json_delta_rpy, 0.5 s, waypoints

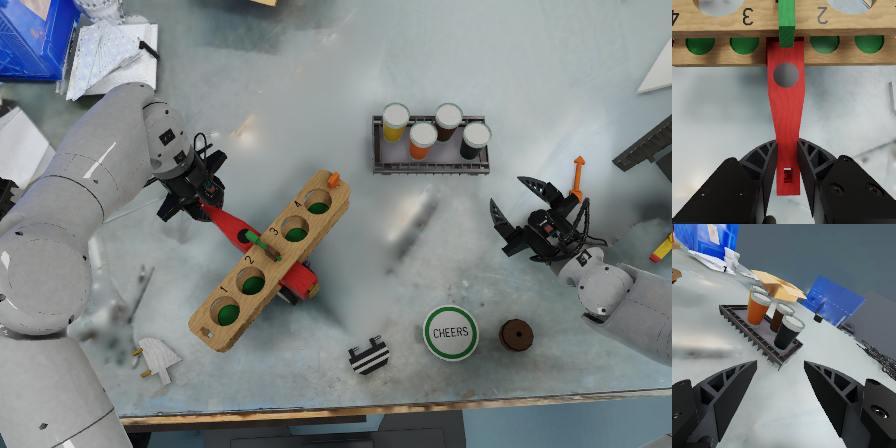R 494 -331 106, 86 37 -36, 50 -76 41, 59. L 489 209 105, -17 -19 -97, -76 65 1, 24. Camera 120 6 1026, 34 -2 -94, -5 -100 0

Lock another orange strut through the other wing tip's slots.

{"right": {"position": {"x": 17.0, "y": -81.3, "z": -27.3}, "rotation": {"roll": 9.9, "pitch": 9.2, "yaw": -25.7}, "grip": 0.67}, "left": {"position": {"x": 0.1, "y": -0.2, "z": 0.0}, "grip": 0.00}}
